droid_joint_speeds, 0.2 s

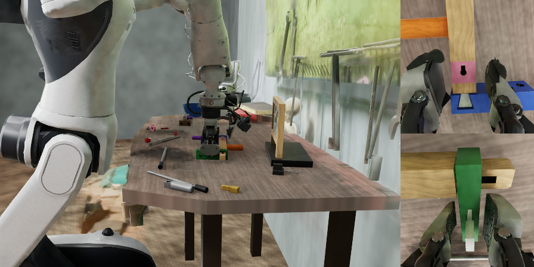R joints 21 -90 -57 -89 103 37 7, 356 -56 22, -1 0 -100, -17 -98 0, 28. L joints -20 -91 80 -74 10 -28 27, 414 70 43, -11 -49 -86, -98 20 1, 38. Camera 214 -1083 336, 10 97 -24, 99 -11 0

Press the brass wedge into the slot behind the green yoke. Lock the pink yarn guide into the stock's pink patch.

[0.45, 0.13, 0.11, -0.35, 0.10, 0.15, 0.09, 0.76, -0.66, 0.08, 0.08, -0.54, 0.59, -0.12, 0.32, 0.67]
